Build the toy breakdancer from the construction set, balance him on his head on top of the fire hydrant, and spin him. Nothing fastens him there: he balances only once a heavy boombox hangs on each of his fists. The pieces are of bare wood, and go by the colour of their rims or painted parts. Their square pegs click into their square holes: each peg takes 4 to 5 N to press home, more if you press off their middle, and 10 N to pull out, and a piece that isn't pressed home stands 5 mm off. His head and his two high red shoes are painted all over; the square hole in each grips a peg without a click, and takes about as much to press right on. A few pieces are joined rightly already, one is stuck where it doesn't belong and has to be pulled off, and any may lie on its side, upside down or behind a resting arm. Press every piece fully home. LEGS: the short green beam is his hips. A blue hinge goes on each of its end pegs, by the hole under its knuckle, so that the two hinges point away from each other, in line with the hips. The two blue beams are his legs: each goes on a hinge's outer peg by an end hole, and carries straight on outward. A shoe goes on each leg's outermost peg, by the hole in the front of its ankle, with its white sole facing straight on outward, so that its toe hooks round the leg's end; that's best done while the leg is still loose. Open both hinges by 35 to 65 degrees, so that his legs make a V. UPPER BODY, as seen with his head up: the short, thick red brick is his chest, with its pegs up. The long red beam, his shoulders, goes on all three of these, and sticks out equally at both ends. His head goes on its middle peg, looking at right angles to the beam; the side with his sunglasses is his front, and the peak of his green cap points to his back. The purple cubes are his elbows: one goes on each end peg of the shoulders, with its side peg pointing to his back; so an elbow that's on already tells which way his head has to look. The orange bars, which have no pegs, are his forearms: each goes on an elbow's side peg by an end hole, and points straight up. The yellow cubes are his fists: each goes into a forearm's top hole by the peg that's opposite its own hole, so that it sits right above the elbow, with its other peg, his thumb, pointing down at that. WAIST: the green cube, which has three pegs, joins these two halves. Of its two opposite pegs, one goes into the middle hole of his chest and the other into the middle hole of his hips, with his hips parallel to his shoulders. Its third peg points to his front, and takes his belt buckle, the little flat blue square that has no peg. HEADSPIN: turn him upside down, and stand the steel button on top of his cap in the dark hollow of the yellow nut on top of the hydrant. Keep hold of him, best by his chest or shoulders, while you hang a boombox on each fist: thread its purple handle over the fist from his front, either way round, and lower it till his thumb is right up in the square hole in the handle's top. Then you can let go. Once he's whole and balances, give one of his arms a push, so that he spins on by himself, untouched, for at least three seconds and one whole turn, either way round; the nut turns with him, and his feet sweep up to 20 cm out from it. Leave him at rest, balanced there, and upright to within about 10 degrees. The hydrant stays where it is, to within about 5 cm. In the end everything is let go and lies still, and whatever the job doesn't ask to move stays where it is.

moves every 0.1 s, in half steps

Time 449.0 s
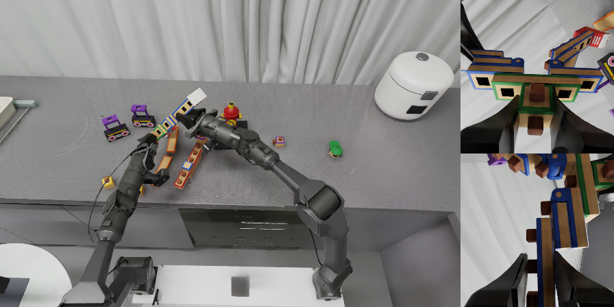C556 R463651388411499545458467416026 L444665369514506599438578504031

R456446417505474514490 L496528507490498504490
R466456433505478511490 L496520504493498504490
R475468449504482507490 L494514503494498503490
R482476461503488506490 L496508501497498503490
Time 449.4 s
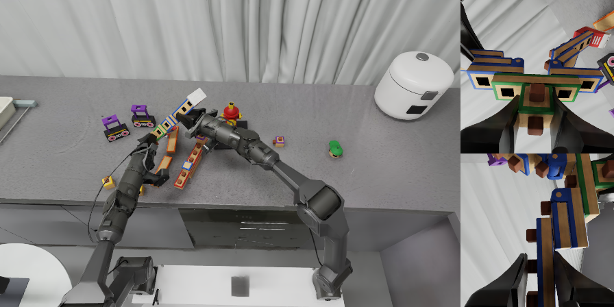C556 R463651388411499545458467416026 L444665369514506599438578504031

R489482472503490506490 L496504501
R493488479503492503490 L496504501499496501490
R497492486501494501490 L494504503
R499494490501496501490 L493502501
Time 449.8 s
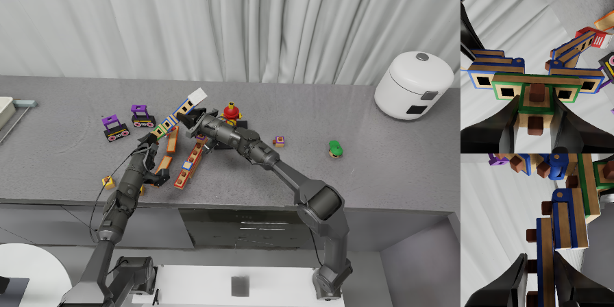C556 R463651388411499545458467416026 L445664369514506599437578505031

R499498493501498501490 L493502501
R501502496 L492502500497496497490
R503502500500500500490 L492498500
R504502504 L492494500
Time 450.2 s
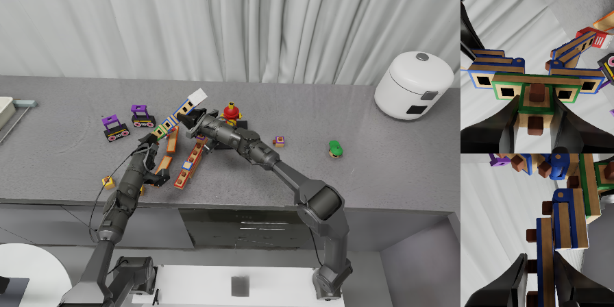C556 R463652388411499545457467416026 L445665369515507599437578504031

R508506509499502499490 L492492500
R507506507 L492492500500496497490
R506506506 L492494500
R504504504 L492492500
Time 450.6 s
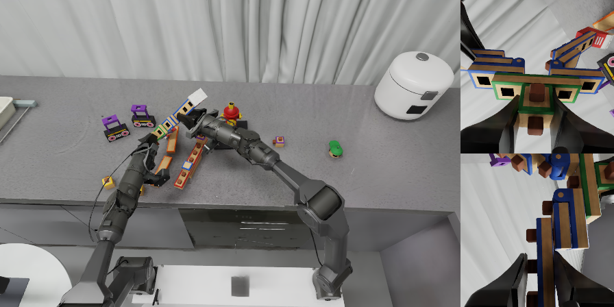C556 R463652388411499545457467416026 L445665369515507599437578504031

R504504504 L492492500
R504504504 L492494500
R504504504 L492492500
R506504506 L492492500
R504504504 L492492500
